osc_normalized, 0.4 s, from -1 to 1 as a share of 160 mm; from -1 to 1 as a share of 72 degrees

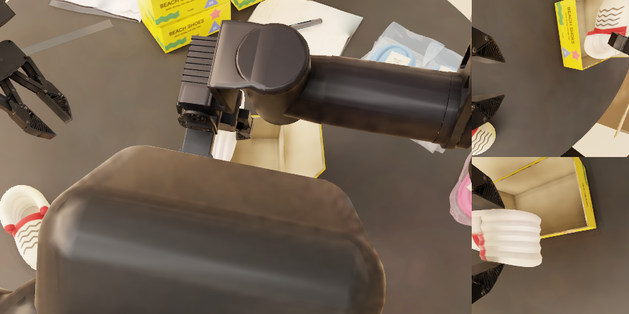R 424 105 196, 34 7 -94, -6 100 5, 69. L 366 392 180, -25 -68 -69, -97 17 19, 41. Camera 20 -37 833, 49 13 -86, 26 -97 0

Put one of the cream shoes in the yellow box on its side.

[-0.129, -0.338, -0.123, -0.193, 0.120, 0.117, -0.05, -0.421, 0.244, -0.315, 0.117, -0.194, -0.336, 0.19]
